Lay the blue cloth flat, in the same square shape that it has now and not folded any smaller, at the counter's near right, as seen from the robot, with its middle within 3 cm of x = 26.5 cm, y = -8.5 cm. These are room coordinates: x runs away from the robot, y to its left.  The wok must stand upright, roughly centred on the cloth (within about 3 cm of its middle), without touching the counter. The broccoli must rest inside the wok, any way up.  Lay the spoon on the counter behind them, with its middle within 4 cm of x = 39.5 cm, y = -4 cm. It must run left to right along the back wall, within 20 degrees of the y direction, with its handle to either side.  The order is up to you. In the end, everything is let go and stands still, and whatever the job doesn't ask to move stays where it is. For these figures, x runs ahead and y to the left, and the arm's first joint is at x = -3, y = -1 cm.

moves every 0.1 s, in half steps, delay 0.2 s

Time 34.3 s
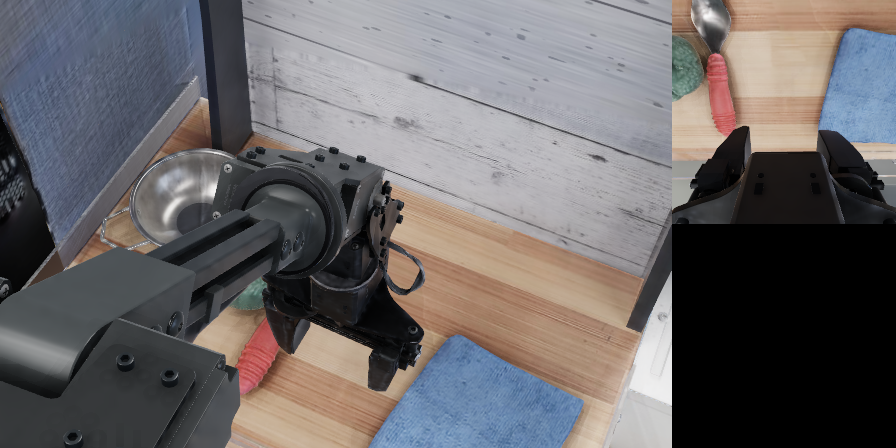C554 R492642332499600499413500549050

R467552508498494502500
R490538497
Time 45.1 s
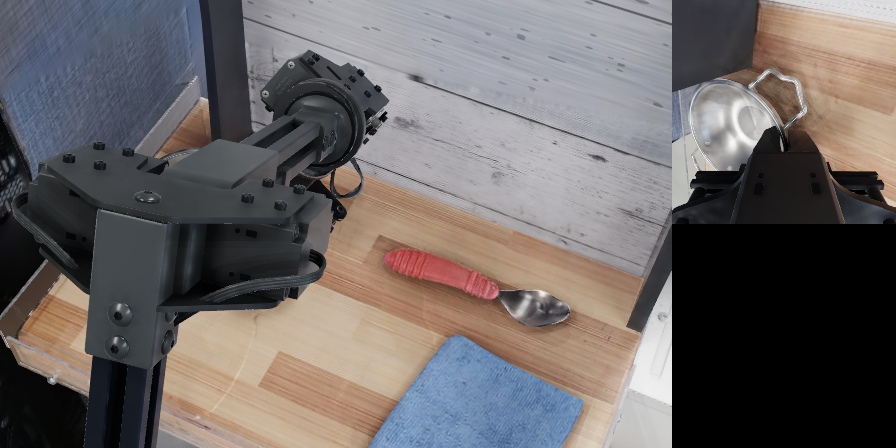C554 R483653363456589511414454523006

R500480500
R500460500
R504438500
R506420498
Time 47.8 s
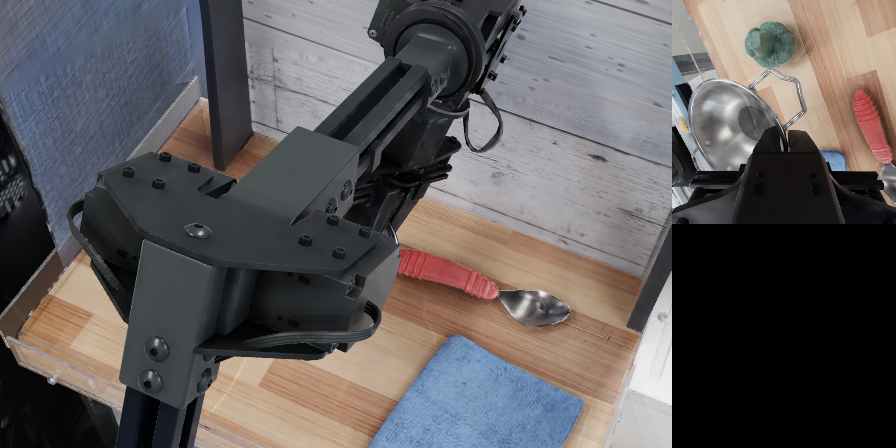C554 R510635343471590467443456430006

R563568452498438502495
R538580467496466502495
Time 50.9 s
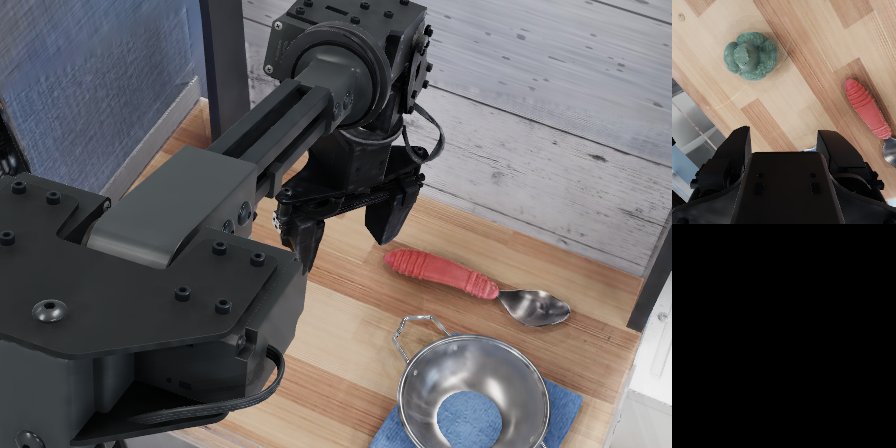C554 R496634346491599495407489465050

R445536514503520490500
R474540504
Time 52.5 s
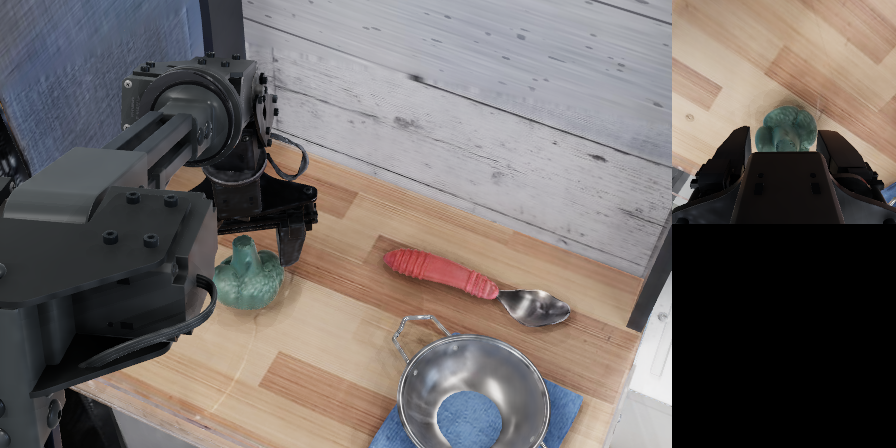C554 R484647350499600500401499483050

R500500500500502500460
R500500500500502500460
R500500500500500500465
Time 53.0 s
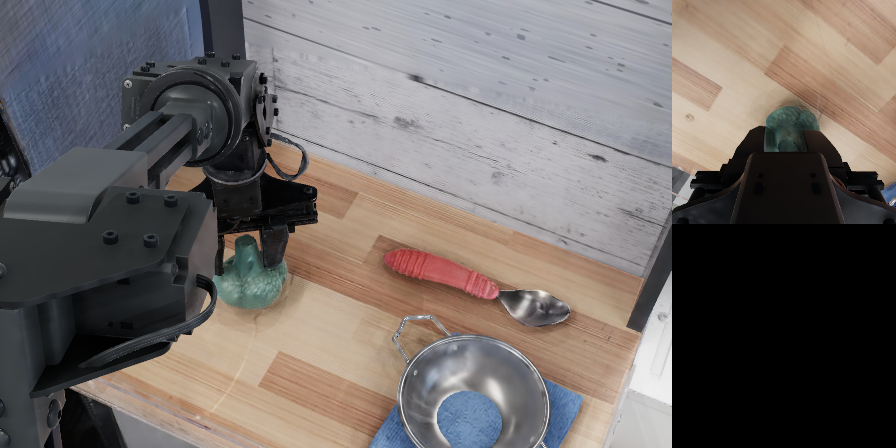C554 R484647350499600500401499483027

R502500500500500500474
R502486500
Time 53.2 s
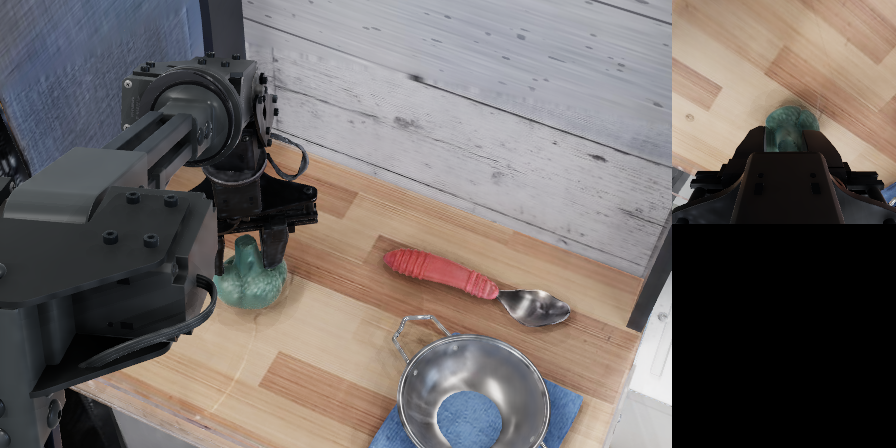C554 R484647350499600499401499483027

R500472500
R508452497
R513438493
R510450501
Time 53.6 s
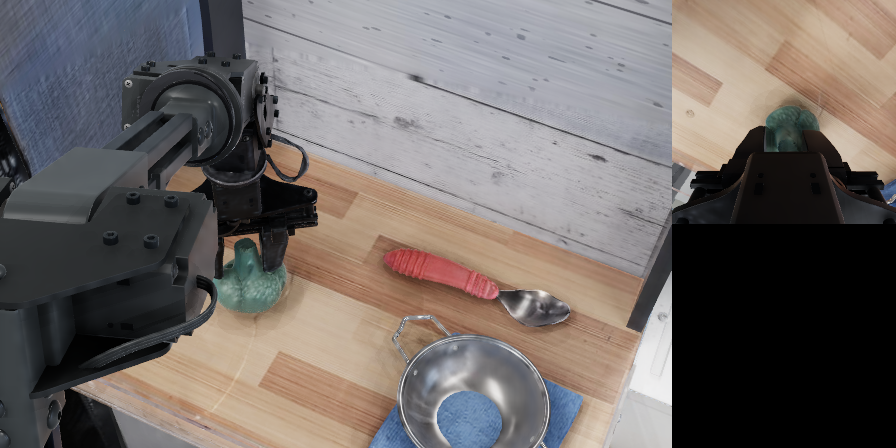C554 R485646348499600497401498483027

R506474504
R502490502
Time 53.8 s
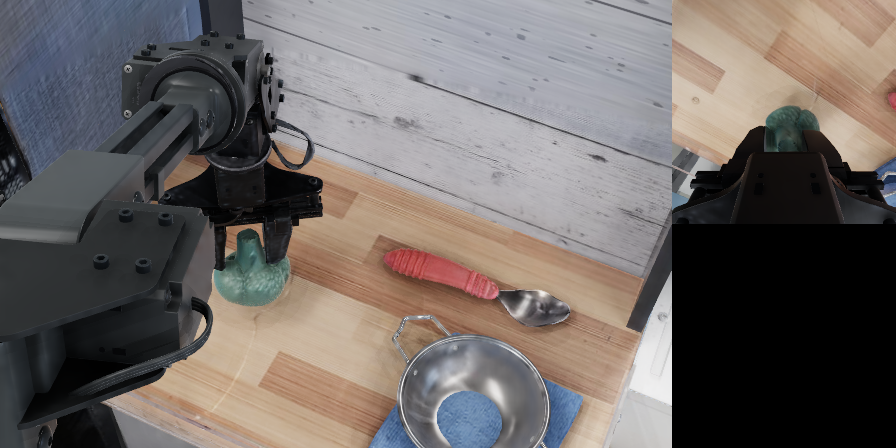C554 R486640348499600498401499485026

R500492502
R500492502
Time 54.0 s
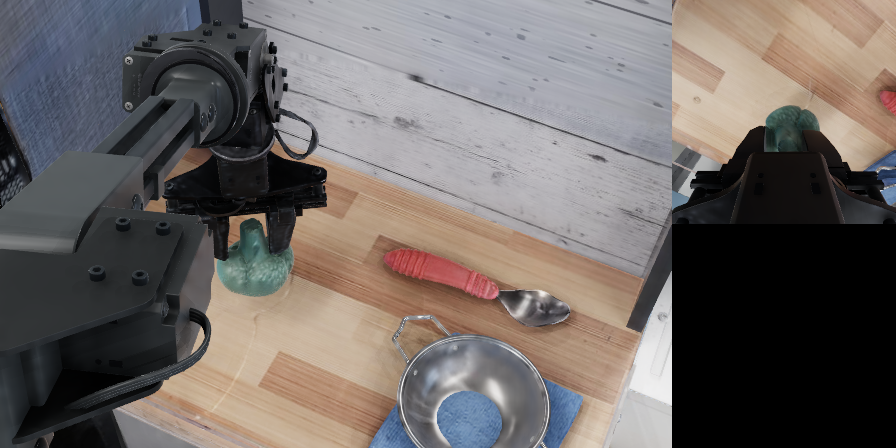C554 R486640348499600498401499485026

R500492502
R500494502
R500496502
hold
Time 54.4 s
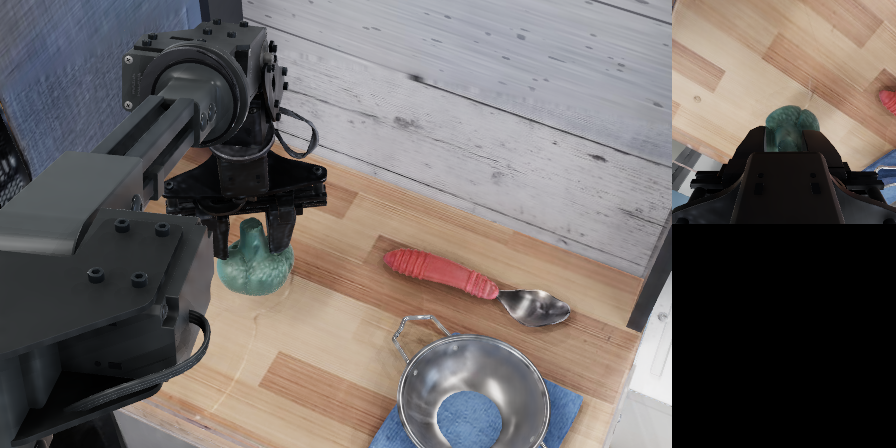C554 R486640348499600499401499484026

hold
hold
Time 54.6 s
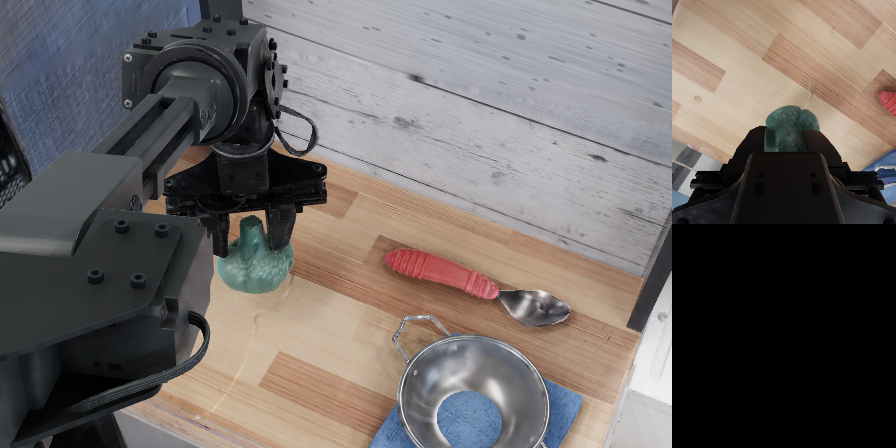C554 R486639348499600499401499484026

hold
R517494487
R534490476
R565482458
R587484438
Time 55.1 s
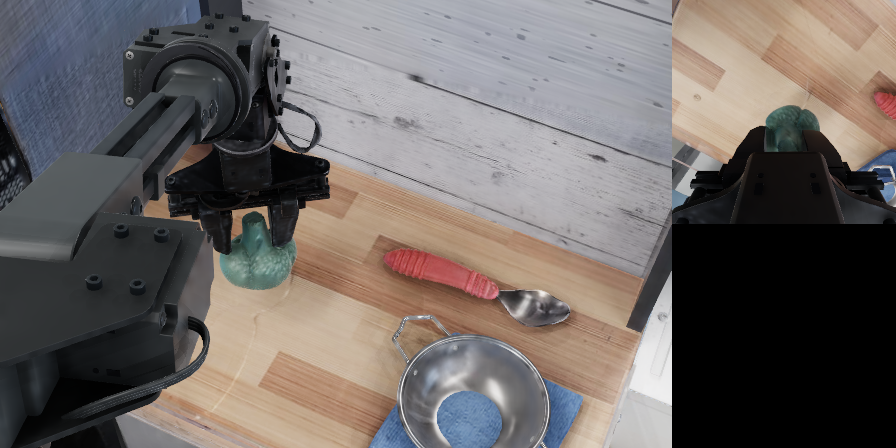C554 R488637348499600500402499482026

R603484427500508500490
R614486424500510500490
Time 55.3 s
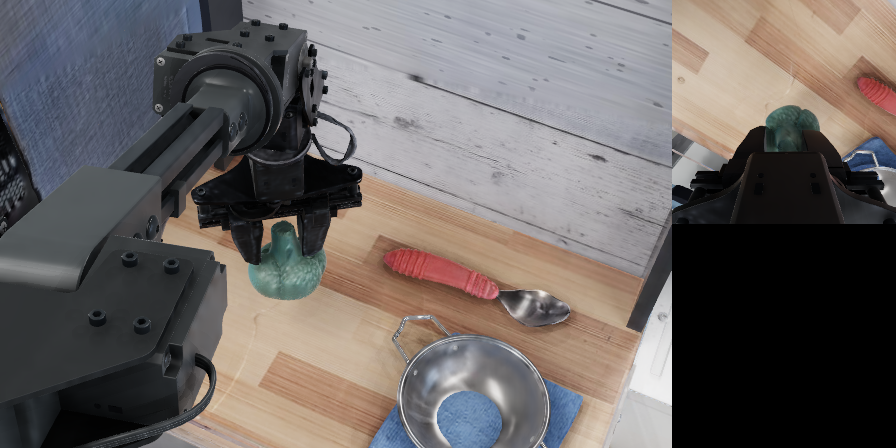C554 R496636342499600500402499481026

R614502424500510500490
R612516422500510500490
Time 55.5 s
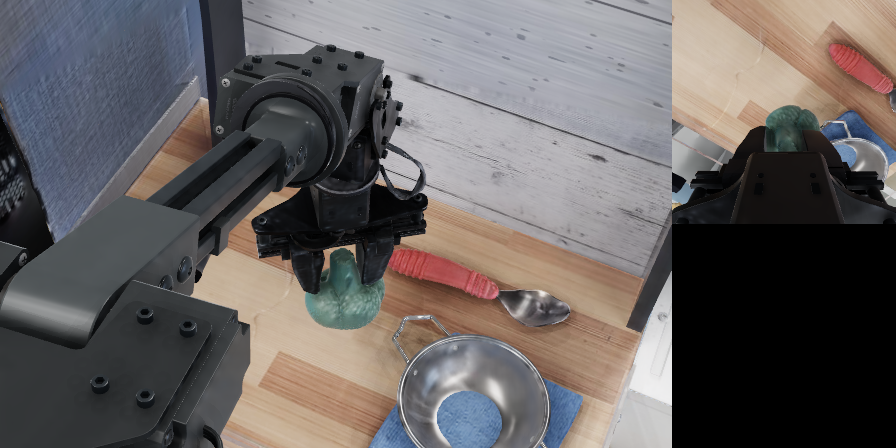C554 R509634334500600500402500480026

R574542443500510502490
R540560469500510502490
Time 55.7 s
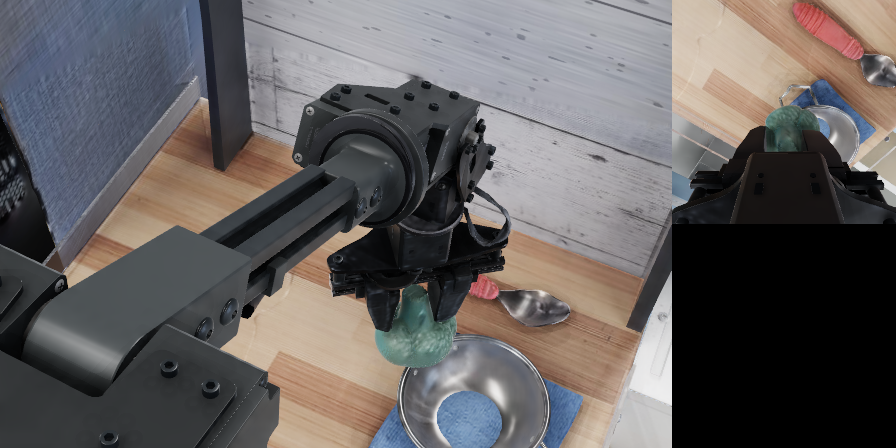C554 R517635328500600499402500480026

R513556485
R501546492
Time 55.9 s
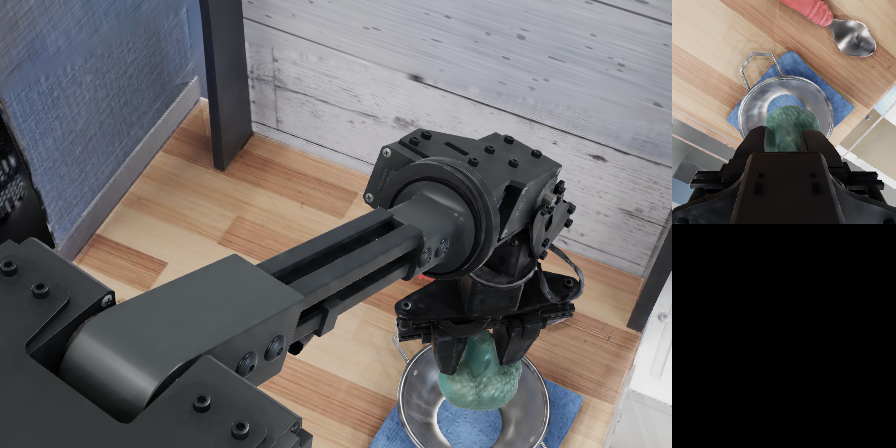C554 R523639325502600502401502484026

R498526496
R496514496
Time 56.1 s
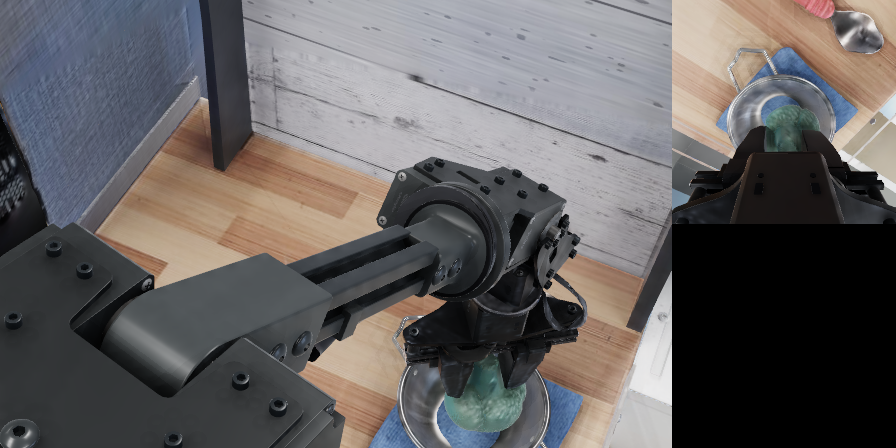C554 R523643324501600500401501483026

R498510498
R496508498
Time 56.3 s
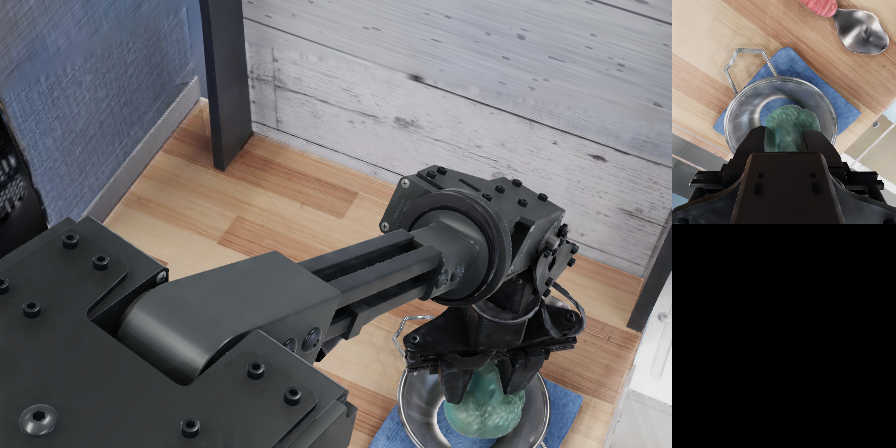C554 R523643324501600500401501483026

R498508498
R498508498
R498506500
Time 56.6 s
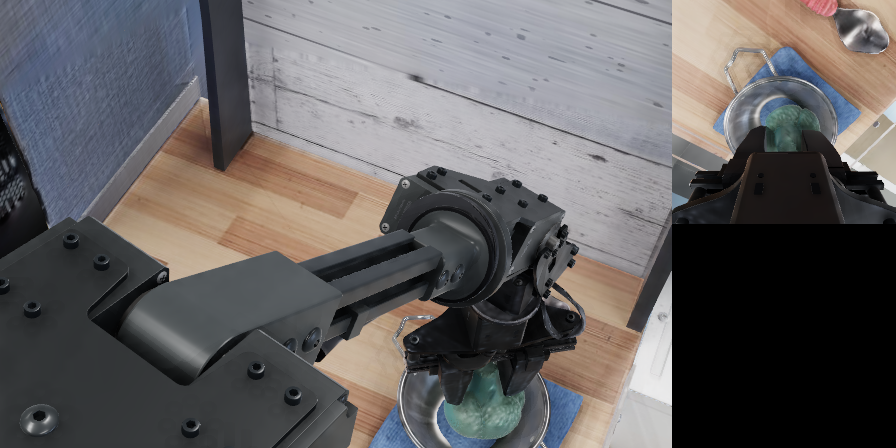C554 R523644324501600500401501483026

R498504500
hold
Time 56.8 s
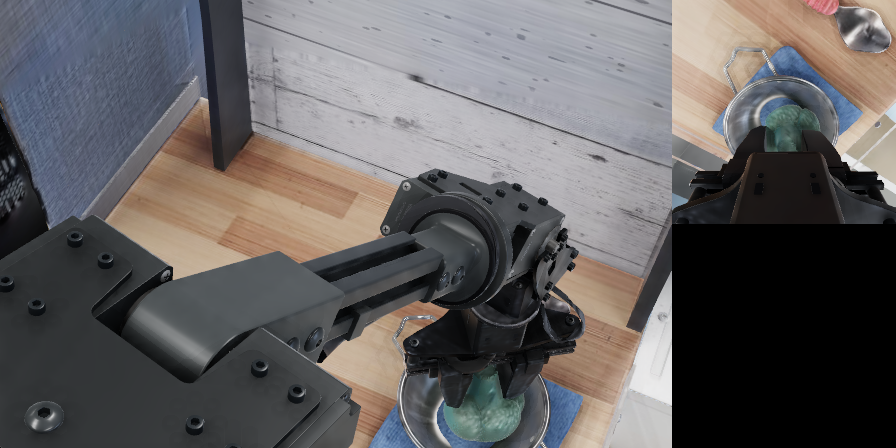C554 R523644324501600500401501483026

hold
hold
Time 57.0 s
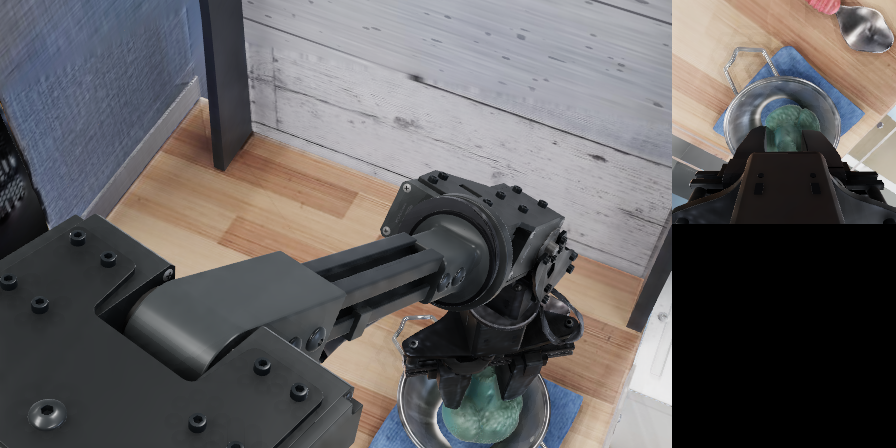C554 R523644324500600500401500484027

R500500500500500500516
R500500500500502500516
R500500500502502500513
hold
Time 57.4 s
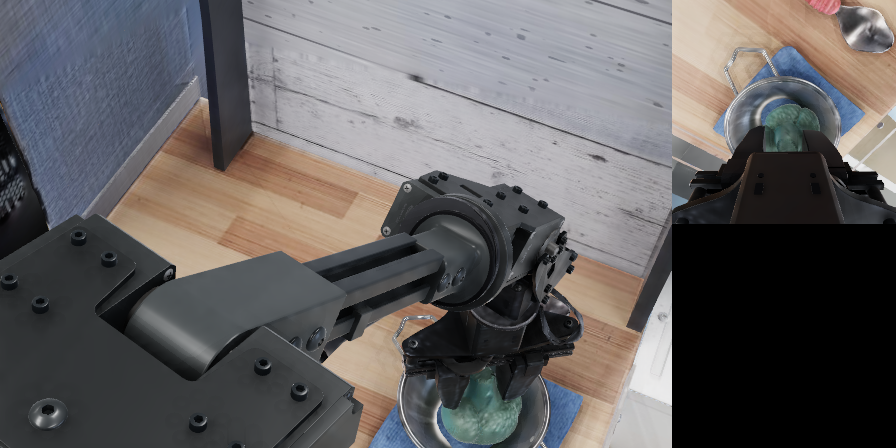C554 R523644324500600500401500484039

hold
hold
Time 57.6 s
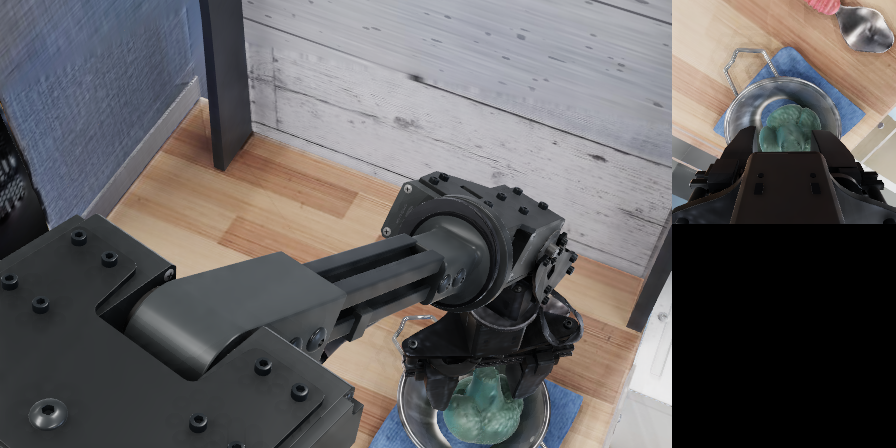C554 R523645324500600500401500484040

hold
R498482500
R498462502
R500446502
R504430502
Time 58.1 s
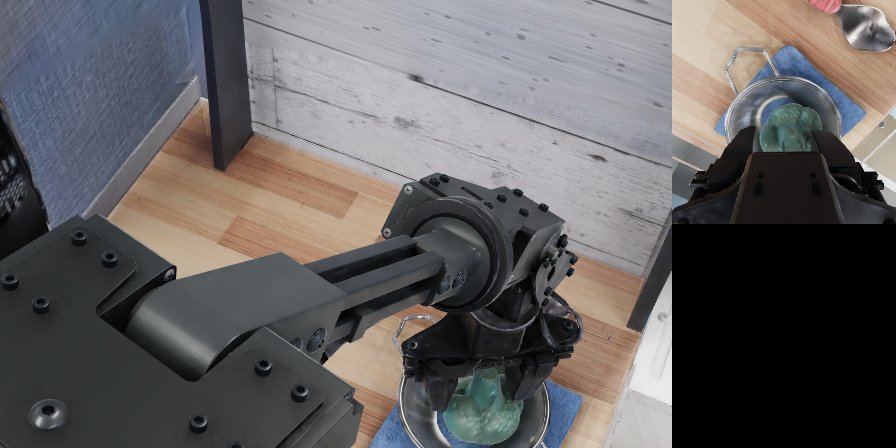C554 R522642323498600498401498484041

R506452504
R504478504
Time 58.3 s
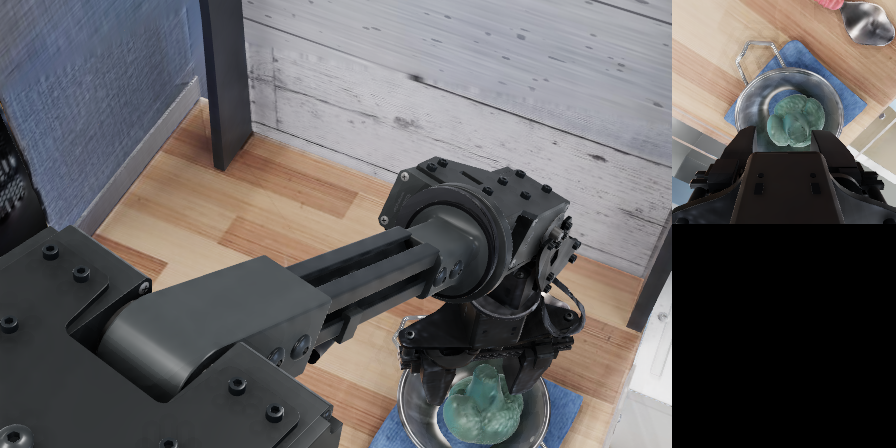C554 R522637323498600499401498484040

R502494500
R502494500
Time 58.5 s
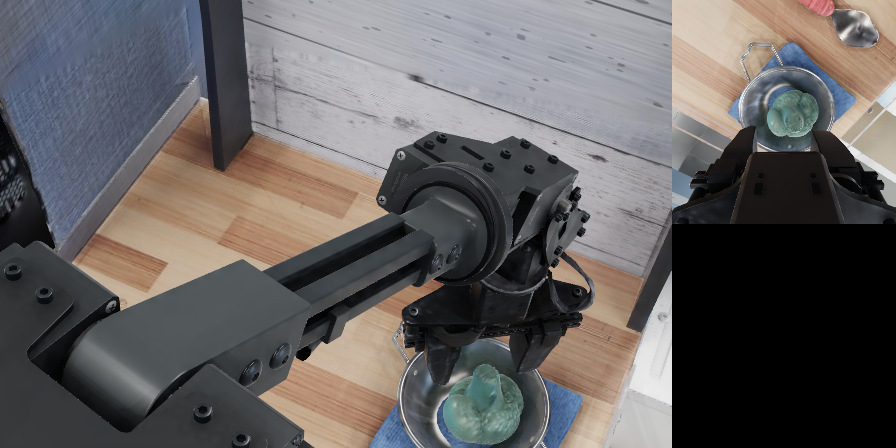C554 R522635324499600500401499484041

R502494500
R504494500
R504494500
hold
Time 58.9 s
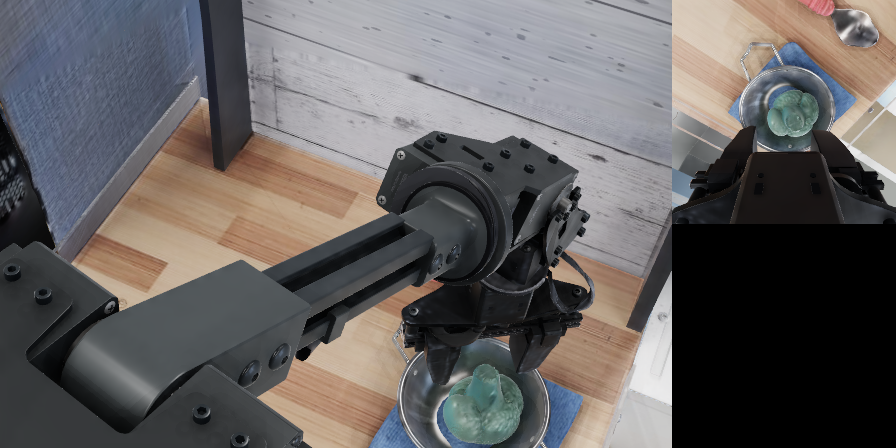C554 R522635324499600500401499484041

hold
hold
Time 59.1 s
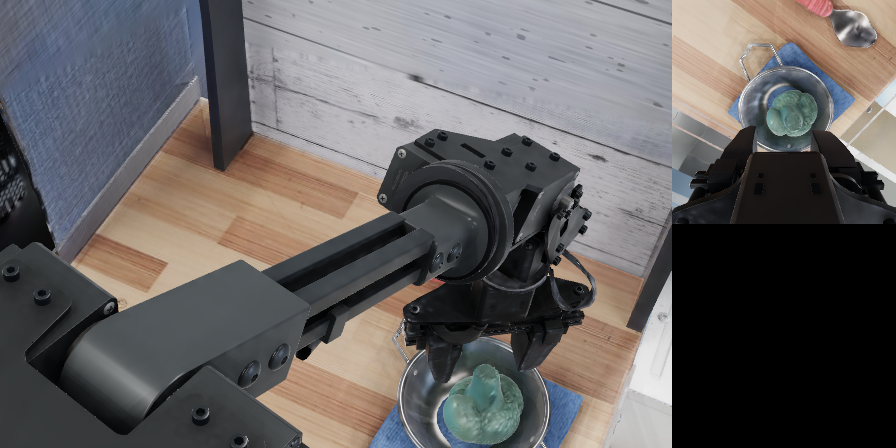C554 R522635324499600500401499484040

hold
hold
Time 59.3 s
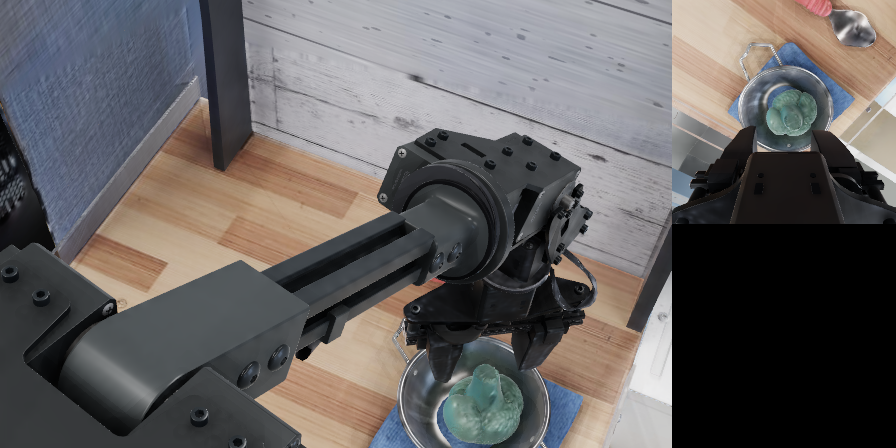C554 R522635324499600500401499484041

hold
hold
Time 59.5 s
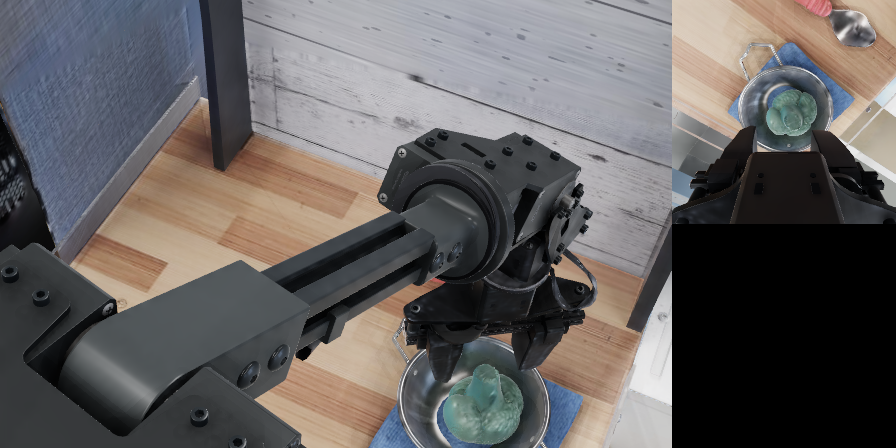C554 R522635324499600500401499484040

hold
hold
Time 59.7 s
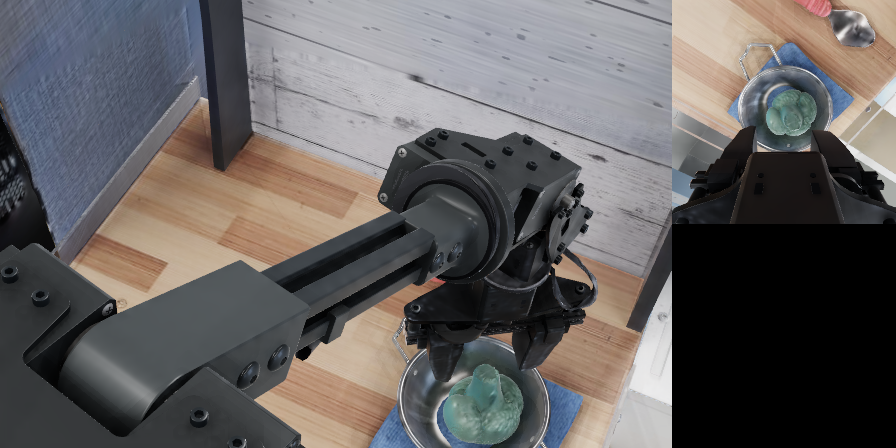C554 R522635324499600500401499484041

hold
hold
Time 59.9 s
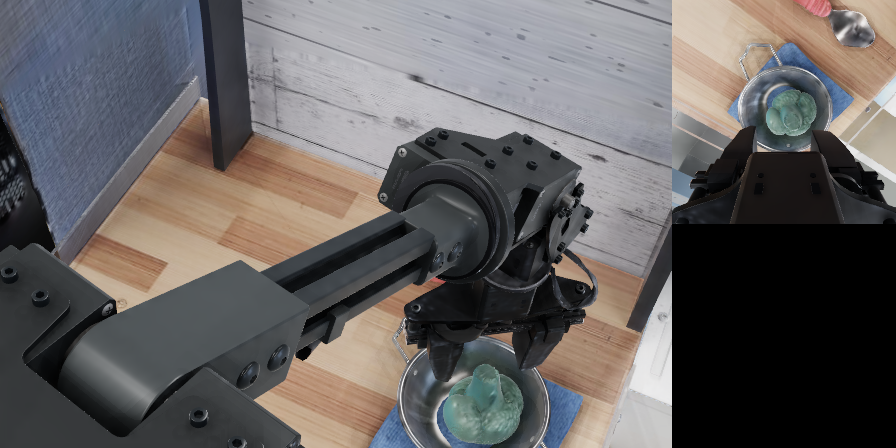C554 R522635324499600500401499484040

hold
hold
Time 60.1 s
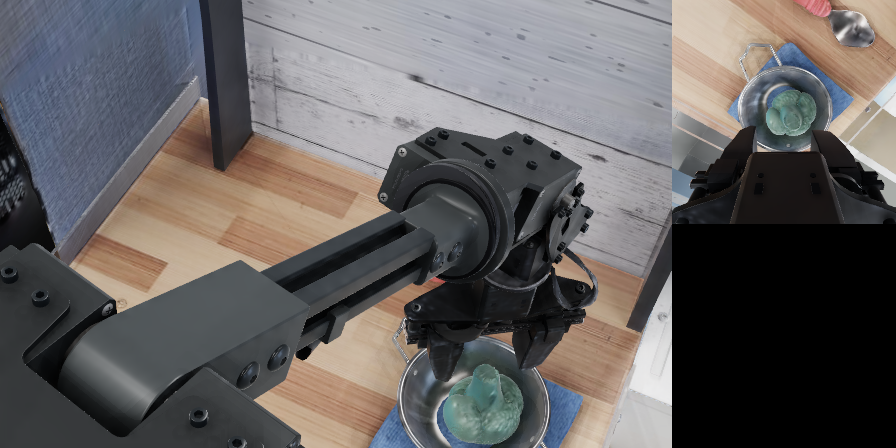C554 R522635324499600500401499484041

hold
hold
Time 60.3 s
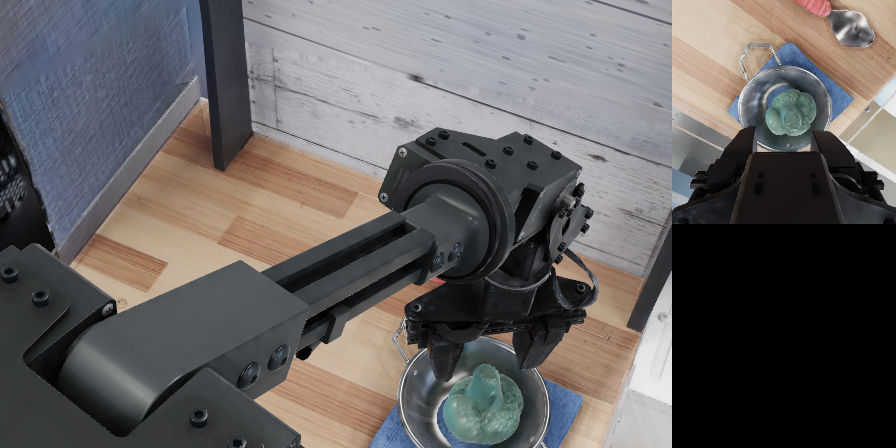C554 R522635324499600500401499484041

done
